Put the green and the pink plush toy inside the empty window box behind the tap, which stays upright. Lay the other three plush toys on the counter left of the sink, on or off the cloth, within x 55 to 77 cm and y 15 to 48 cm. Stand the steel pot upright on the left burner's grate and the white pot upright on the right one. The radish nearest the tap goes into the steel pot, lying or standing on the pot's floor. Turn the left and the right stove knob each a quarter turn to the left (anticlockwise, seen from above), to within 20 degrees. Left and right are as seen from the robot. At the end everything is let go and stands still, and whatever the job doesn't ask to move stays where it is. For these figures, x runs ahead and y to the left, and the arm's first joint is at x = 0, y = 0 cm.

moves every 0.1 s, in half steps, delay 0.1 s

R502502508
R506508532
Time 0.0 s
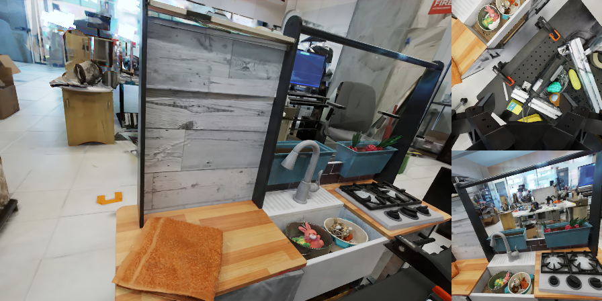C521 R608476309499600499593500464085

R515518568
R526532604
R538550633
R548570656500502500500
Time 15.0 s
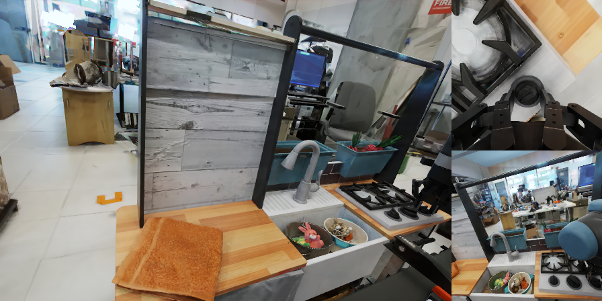C521 R691591411500600499593500463035

R500504500500410500500
R499504502500390500500
R499504502502374501500
R497504501502374501500
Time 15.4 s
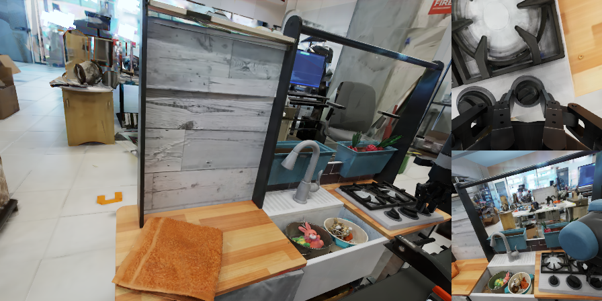C521 R692591411500600500596500527035

R496504500500374500500
R496504500500376500500
R493504500499398502500
R493504500499420502500
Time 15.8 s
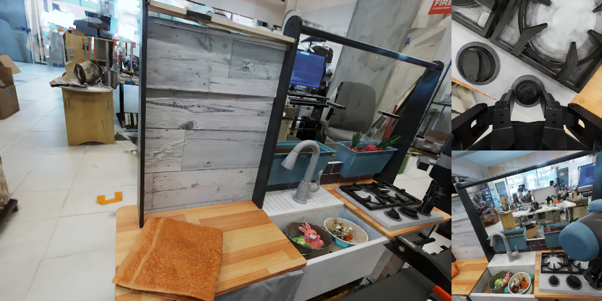C521 R692591411500600501550499587035

R492504498499458502500
R494506499499482502500
R492506498
R495506497
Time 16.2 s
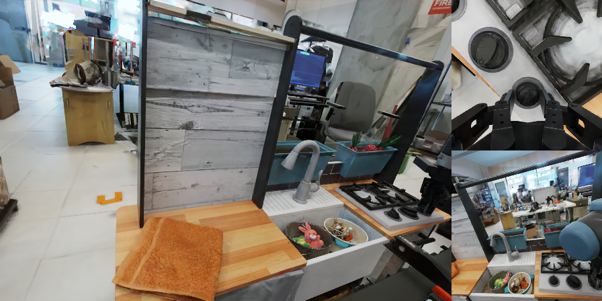C521 R692591411500600501534499594035

R495506497
R495506497
R495506497
R495506497
R495506497498500499509
R495506497498500499509
R493488496497512501516
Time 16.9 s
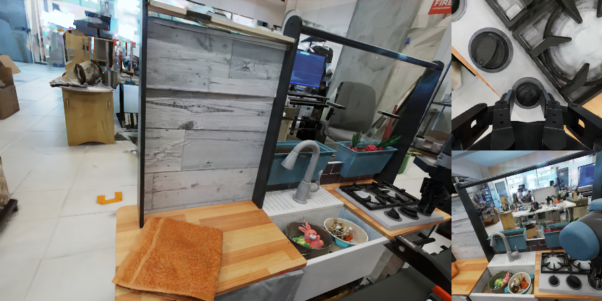C521 R692591411500600500534500594044

R492470498497526501509
R481448493498538499508
R470438491498540499500
R465440488500534500500
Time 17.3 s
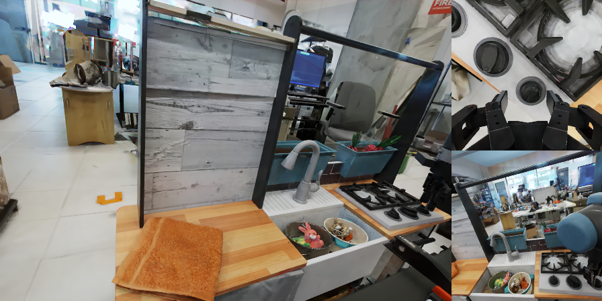C521 R689583410500600499552501586052

R471448490500528500500
R483472494501516498500
R493486500500508500500
hold
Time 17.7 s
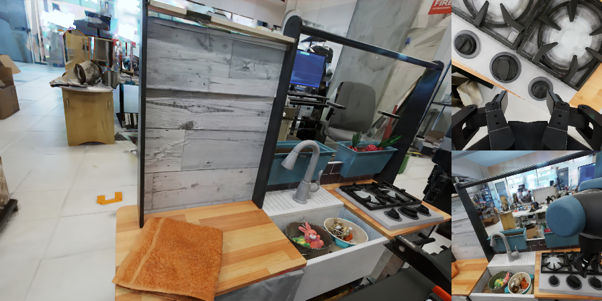C521 R685577408500600499562501578052

hold
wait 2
R493500500
R472504500500506500500
R444508496500514500500
